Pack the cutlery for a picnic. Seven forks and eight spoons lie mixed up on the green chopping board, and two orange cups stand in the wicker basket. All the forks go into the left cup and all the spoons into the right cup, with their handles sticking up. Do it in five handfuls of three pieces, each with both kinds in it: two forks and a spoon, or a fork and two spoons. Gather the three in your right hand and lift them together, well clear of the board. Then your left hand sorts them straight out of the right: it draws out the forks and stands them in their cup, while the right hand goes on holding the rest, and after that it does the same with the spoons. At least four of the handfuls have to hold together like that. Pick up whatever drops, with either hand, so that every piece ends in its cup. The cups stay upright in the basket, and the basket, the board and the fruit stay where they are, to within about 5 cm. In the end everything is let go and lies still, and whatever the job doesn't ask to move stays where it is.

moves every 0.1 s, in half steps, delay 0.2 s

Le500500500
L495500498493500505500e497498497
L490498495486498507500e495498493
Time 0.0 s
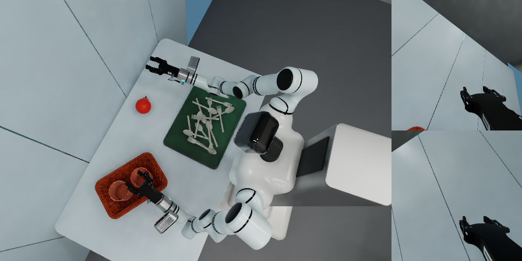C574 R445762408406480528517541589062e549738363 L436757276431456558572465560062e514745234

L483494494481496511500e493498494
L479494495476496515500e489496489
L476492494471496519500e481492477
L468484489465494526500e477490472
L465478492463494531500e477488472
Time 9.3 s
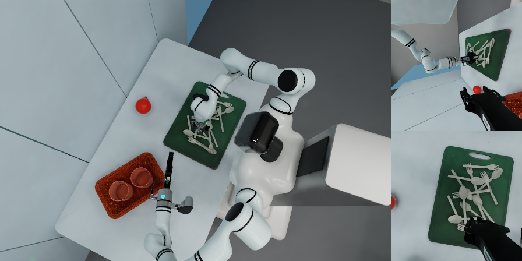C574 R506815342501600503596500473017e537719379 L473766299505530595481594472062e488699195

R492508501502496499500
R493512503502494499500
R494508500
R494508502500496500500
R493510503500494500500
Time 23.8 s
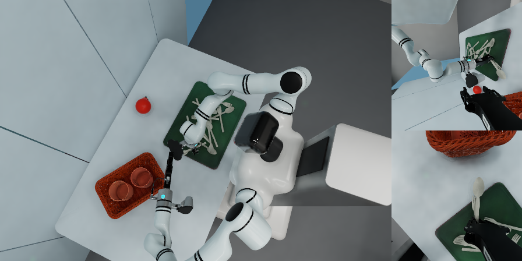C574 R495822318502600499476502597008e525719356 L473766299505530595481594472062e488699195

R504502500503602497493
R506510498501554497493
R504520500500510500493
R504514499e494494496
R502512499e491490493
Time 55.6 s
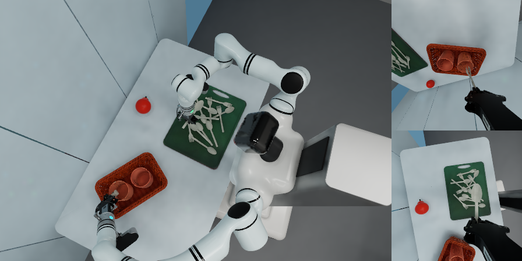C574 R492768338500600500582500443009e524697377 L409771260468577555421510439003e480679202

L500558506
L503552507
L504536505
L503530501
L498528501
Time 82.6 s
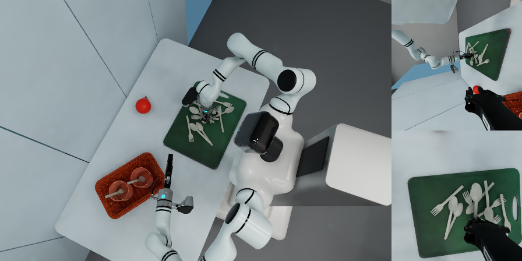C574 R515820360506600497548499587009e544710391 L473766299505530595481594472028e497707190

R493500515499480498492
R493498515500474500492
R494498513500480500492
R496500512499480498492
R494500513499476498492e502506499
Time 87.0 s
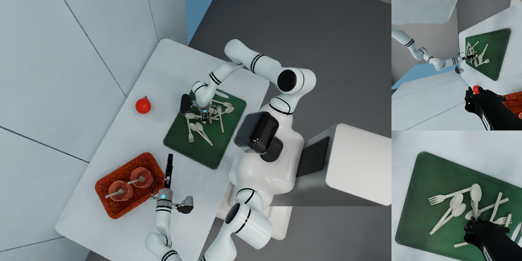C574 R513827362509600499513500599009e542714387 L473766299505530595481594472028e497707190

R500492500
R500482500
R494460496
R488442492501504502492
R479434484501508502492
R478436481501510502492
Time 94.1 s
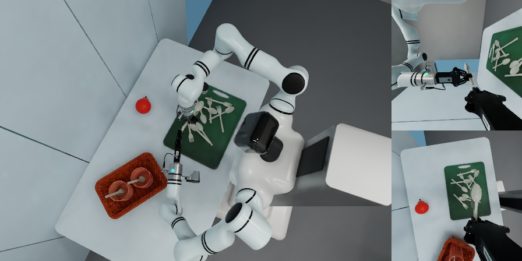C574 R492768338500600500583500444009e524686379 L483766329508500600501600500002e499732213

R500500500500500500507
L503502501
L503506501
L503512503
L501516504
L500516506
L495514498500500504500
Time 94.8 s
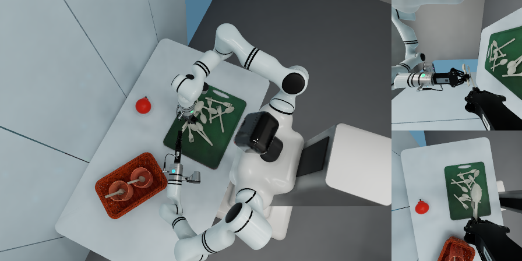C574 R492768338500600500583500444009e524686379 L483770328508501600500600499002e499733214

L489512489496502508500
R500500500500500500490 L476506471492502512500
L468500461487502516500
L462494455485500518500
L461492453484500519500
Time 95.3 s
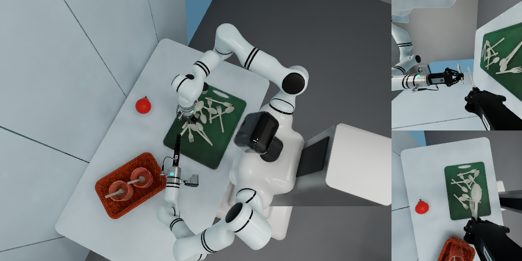C574 R492768338500600500583500444009e524686379 L480773323509508599492599493002e497729212

L457480454481502522500
L453470456478502526500
L450460457476502528500
L450456459476502528500
L467470476487502518500
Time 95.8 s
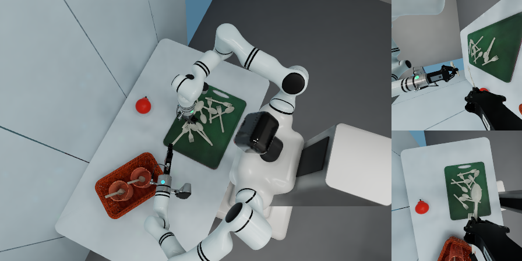C574 R492768338500600500583500444009e524686379 L470768312508528596472593475002e491714200

L468470478485502518500
L463462469479502525500
L451452461477502530500
L450456459476504528500
L452464463479504525500
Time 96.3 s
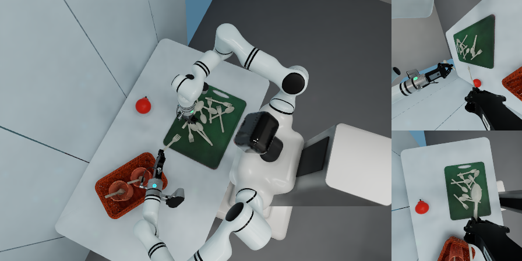C574 R492768338500600500583500444009e524686379 L461760303502546589454579460002e488694194

L454472464482502522500
L458482462485502518500
L456490463487502516500
L456494463489502515500
L458492467490502514500
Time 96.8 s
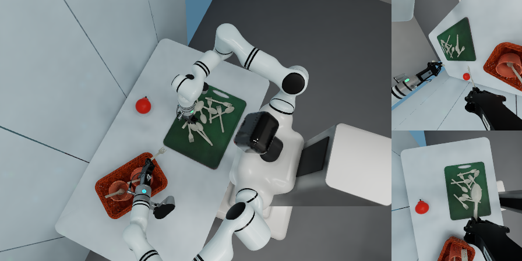C574 R492768338500600500583500444009e524686379 L450756292494560580440562450002e487678193

L459494466490502512500
L459494466488502513500
L457494465489502515500
L457492465490504514500
L459494464490502512500
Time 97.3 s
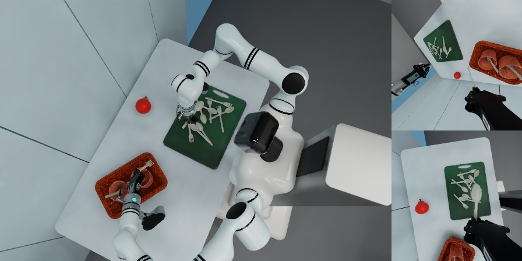C574 R492768338500600500583500444009e524686379 L439756282487567573432547445002e487674194

L460494468490502512500
L458492467489502515500
L458492467489502515500
L458494467490502514500
L458494467490502512500
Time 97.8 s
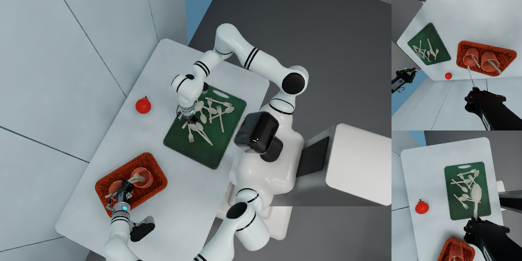C574 R492768338500600500583500444009e524686379 L428755271480573565426532441002e487671195

L461494470490502512500e493490511
L466492477492502512500
L473490485495500508500
L478492487496502506500
L481496488496502506500
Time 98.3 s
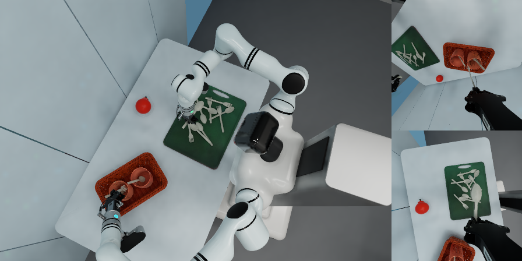C574 R492768338500600500583500444009e524686379 L419755262473576559422518440002e486670196

L485496495
L489496498500500504500
L489496500
L494496500499500503500
L493496498
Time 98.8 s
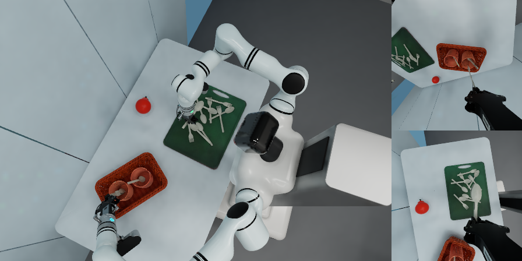C574 R492768338500600500583500444009e524686379 L415755258470577556421513440002e486669197

L492494501499502503500
L489494500
L495496504
L498498507
L501496508
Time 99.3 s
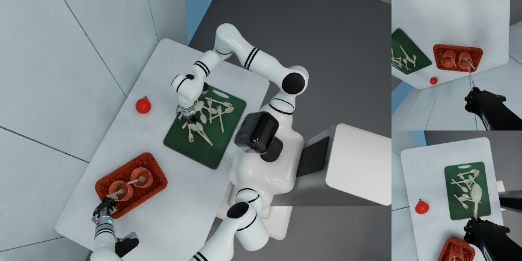C574 R492768338500600500583500444009e524686379 L413755256468578554421510440002e486670197

L501496508
L499496509
L499496509
L500496506
L500496504
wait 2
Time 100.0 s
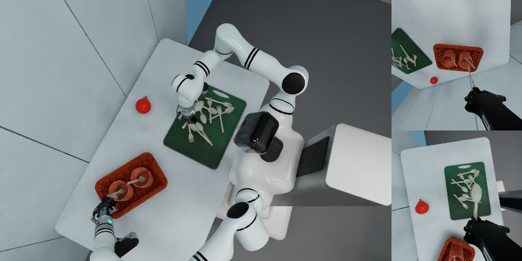C574 R492768338500600500583500444009e524686379 L413755257469577555421511440002e486670197

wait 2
L501512502
L501524504
L502544506
L503560507
L503566507
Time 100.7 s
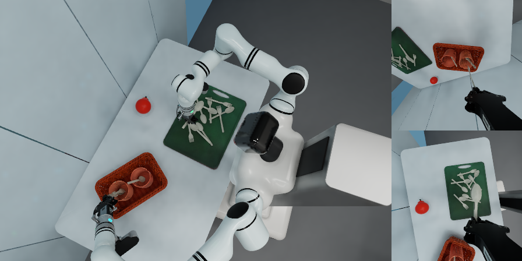C574 R492768338500600500583500444009e524686379 L412758259468577556421511440002e485673197

L503564507
L503564507
L503564507
L503564507
L503560507
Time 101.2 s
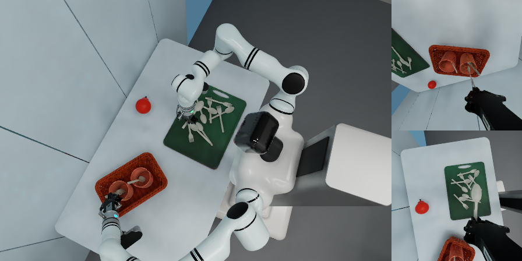C574 R492768338500600500583500444009e524686379 L412774261469577556421511440002e482682199

L504540505
L503532503
L501532502
L503532503
L503526501
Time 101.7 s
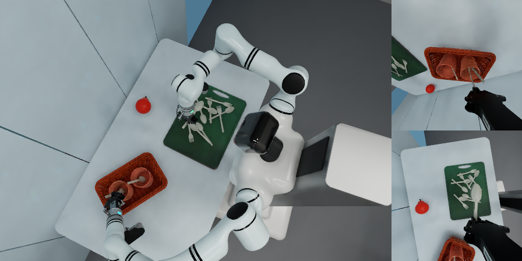C574 R492768338500600500583500444009e524686379 L412784263469577556421511440002e480690202

L502522499
L502518499
L499516498
L499514498
L503514501
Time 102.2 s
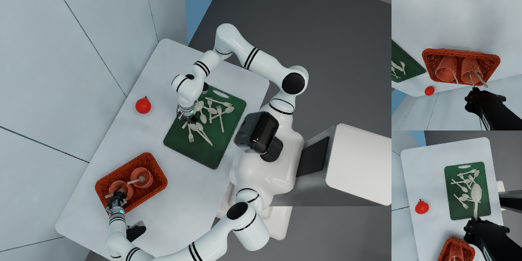C574 R492768338500600500583500444009e524686379 L412788264469577555421511440002e480694203

L503514501
L501510497
L501504497498500501517
L500502496498500501517
L501502497498500501512
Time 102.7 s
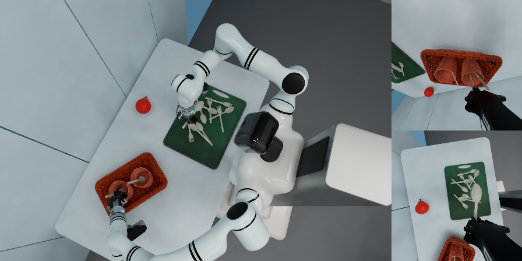C574 R492768338500600500583500444009e524686379 L412790265469577555421511440005e480696204

hold
hold
hold
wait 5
L502488495500500500512
L505476492500500500512
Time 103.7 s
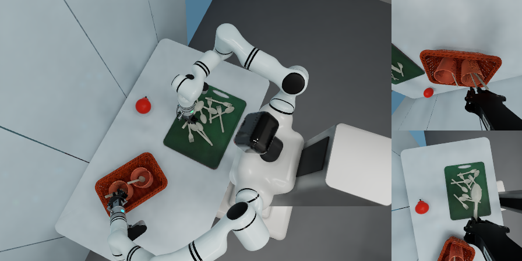C574 R492768338500600500583500444009e524686379 L412791264468577555421510440017e480694203

L507458485500500500507
L513446482
L518448497
L524456512
L529462525502500499500
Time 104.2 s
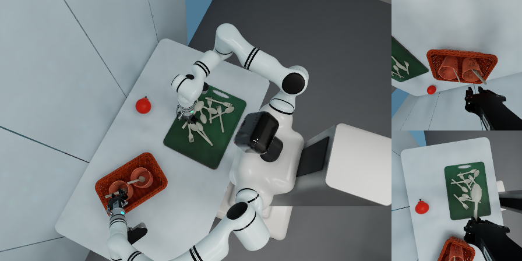C574 R492768338500600500583500444009e524686379 L416781263469577555421511440028e482687199

L528464530504500499500
L535476536509498490500
L538484539515498484500
L541488542520498480500
L545492541522496474500
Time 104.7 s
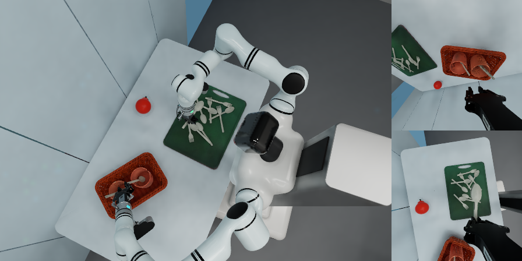C574 R492768338500600500583500444009e524686379 L425773272474576560422520440028e483680197

L546496538522496474500
L545494541522496474500
L545494541522496474500
L543492541524496474500
L545494541524496474500
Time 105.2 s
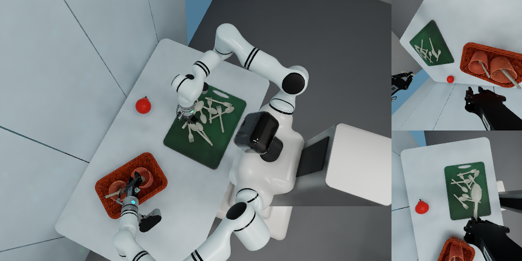C574 R492768338500600500583500444009e524686379 L437771282488566574432548445028e484686197

L546494543522496474500
L546494543522498474500
L543492541522498474500
L543492541522496474500
L544492543524496474500
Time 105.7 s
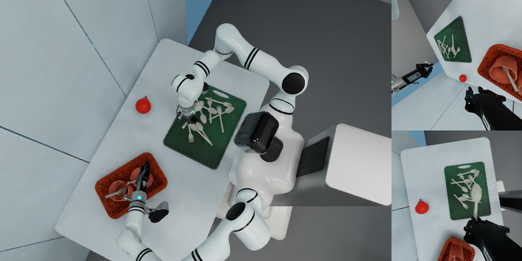C574 R492768338500600500583500444009e524686379 L448769293499552586447572456028e485696197

L545492541524496474500
L545492541522496474500
L543490541522496474500
L543490541524496474500
L543490541524496474500
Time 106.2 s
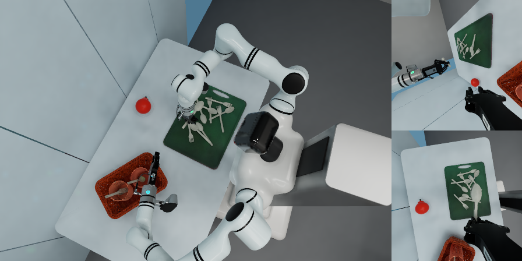C574 R492768338500600500583500444009e524686379 L460767303506533594467590471028e488707199

L543492541522496474500
L543490541522496474500
L543490541524496472500
L542492544522496474500
L542494544519498478500
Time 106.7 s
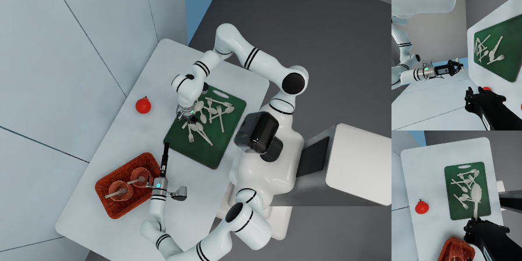C574 R492768338500600500583500444009e524686379 L471764314508511599489599490028e492720204

L540498545512498487500
L537502546506498493500
L521500528
L516500526e499504509
L518504530
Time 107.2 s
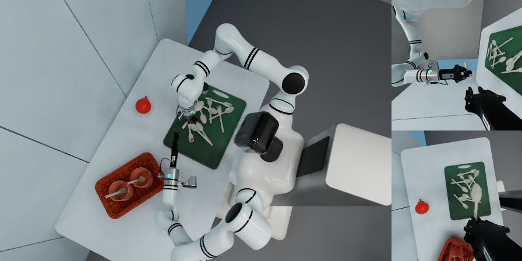C574 R492768338500600500583500444009e524686379 L480764324508501600500600499028e496728209

L520498531
L515498524
L514498520
L513498517
L509500514
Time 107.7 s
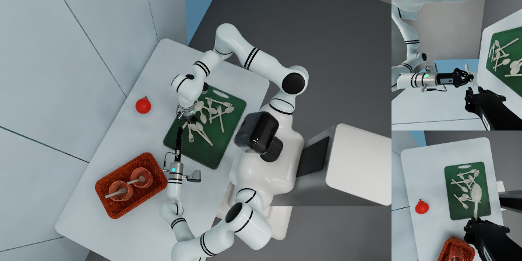C574 R492768338500600500583500444009e524686379 L484765330507501600500600499028e497730211

L507500512
L506500511
L507498508
L508498510
L509498512
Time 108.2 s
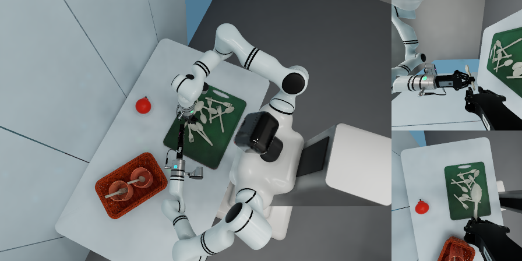C574 R492768338500600500583500444009e524686379 L486765333507501600500600499028e497731212

L505500509
L503498503500500500473
L501500502501500502473
L500500500501500502485
hold
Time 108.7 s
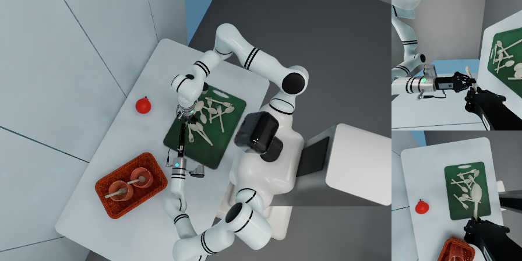C574 R492768338500600500583500444009e524686379 L487764334508501600500600499005e498731213

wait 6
R500500500500500500538
R500500500500500500538
R502500499500500500528
R502500499500500500510
hold
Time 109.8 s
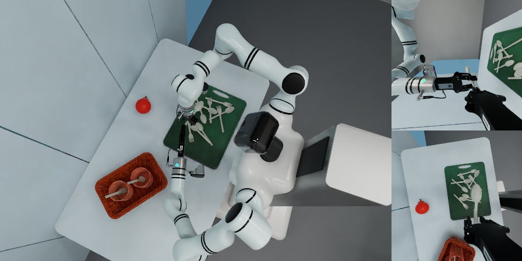C574 R491768338500600500583501444044e524686379 L487765334507501600499600499003e498731213

hold
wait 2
R503500503 L496500495
R505500507 L494502489
R514500520 L483504478498500501498
R523500534 L477506468496502501498
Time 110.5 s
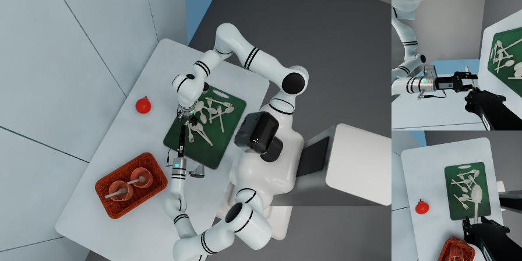C574 R492768339500600501583501444045e525686381 L486765333508501600499600499003e497731212

R526500541 L470504460494502507498
R526500541 L469500456492504512498
R525500538 L467498453490506512498
R522500535 L465494453488506513498
R514506525499506498471 L467492457485506518498
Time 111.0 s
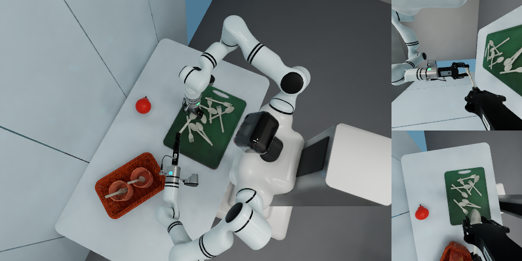C574 R499768348500600501583501444045e531686387 L479765323510507599494600494003e494724208

R506514515499510498471 L468488461484508521498
R502530516499518498482 L468482467479508525498
R502542523499526498500 L468478471476510528498
R505548526499530498500 L468474471475512529498
R505550526501532497500 L466476472475510531498
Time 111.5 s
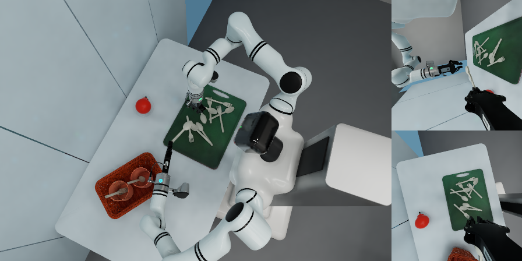C574 R500773353501600500575500434018e535688391 L472762314514524596475595480003e487709202

R506552528500532496500 L469474473476510533498
R505552526499530496500 L469476473475512531498
R506554528500532496500 L464476473475512529498
R505554526500532496500 L464476473476510528498
R505552524499530498500 L461482470480510527498
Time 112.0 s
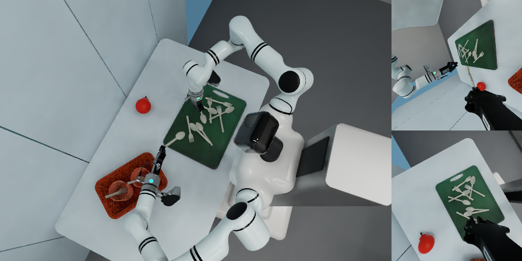C574 R502786361504600501553499415018e539695393 L464756307514549586450579464003e482688200

R507552525499532498500 L457490465483508523498
R508554527500532496500 L454496462484506521498
R506554528500532496500 L454498462484506519498
R505552526501532497500 L454498462484508519498
R508552527500530496500 L454496462485508518498
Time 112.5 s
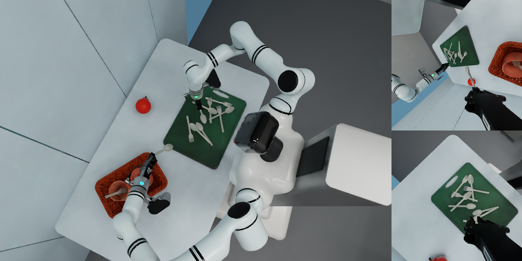C574 R503799368506600500526498403017e542703393 L454754297508564577433560457003e481675202

R507554525499530496500 L454496462485506518498
R505554526499532498500 L454496462484506519498
R507550525500532496500 L452496463484508519498
R508546522500532496500 L452496463485508518498
R505536513501532497500 L456496463485506518498
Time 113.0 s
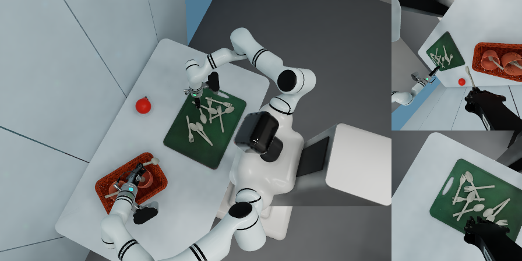C574 R504812375509600498497498400017e544709392 L442754287501575566422542454003e480670204

R504526509499528498500 L460498468487506516498
R500516504499516498500 L471496479492504512498
R501512504499516498500 L478498482493504509498
R500510500499516498500 L478498482493504509498
R499510503499514498500 L477496485493502509498
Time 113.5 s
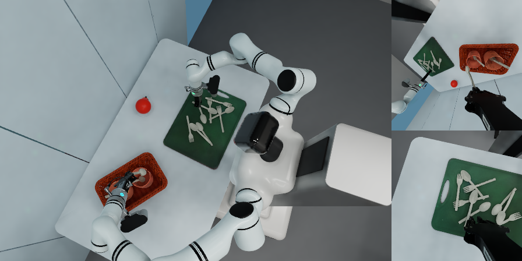C574 R505818378510599496476499403017e544713390 L433754280495581559416528454003e480667206

R500508500500512500500 L482498487494502507498
R497504499500510500500 L486496490496502506498
R501506502500510500500 L491498493
R500508504499514498500 L491498493497502503498
R500508504499516498500 L488498492496502506498
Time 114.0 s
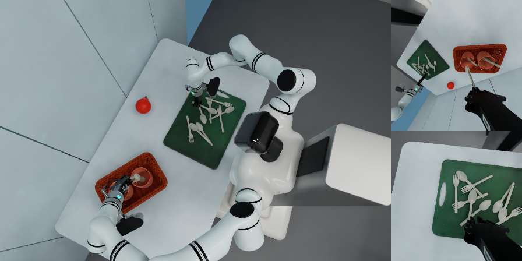C574 R505819379510599495465499406017e544714389 L429754276492583555413522455003e480666207

R500506500500514500500 L492498496
R499506498500510500500 L495498498
R500508500499510498500
R498504501500506500500
hold
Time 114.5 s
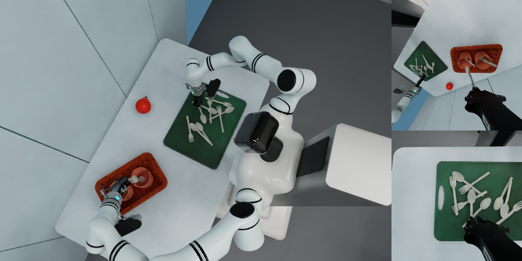C574 R505821380511599494454500411017e544715388 L428754275490584554413519455003e480666207

hold
hold
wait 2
L501512502
L503524501
L510546503
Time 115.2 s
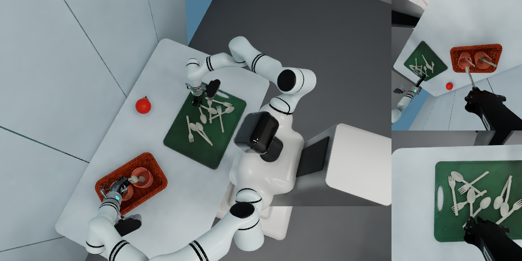C574 R505821380511599494454500411017e544715388 L427754275490584554413518455003e479667207

L512560504
L515564507
L515562507
R503506501 L515562507
R503510501 L515564507
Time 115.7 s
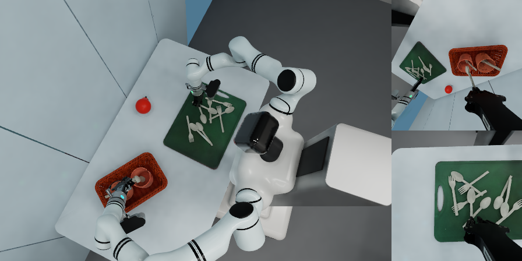C574 R505821380511599494454500411017e544716388 L429767277490584554412518455003e478673207

R507518502 L515564507
R507522502 L515558507
R509518501 L508538504
R506512498 L508530504
R504510499 L505532502
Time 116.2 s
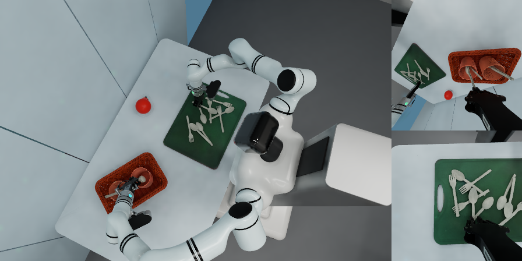C574 R506825380510599494453500412017e544717387 L432781278490584554412519456003e476681208

R504510499 L507532502
R504510499 L505526502
R504508499 L505520502
R503506501 L504516500
R503504501 L504514499
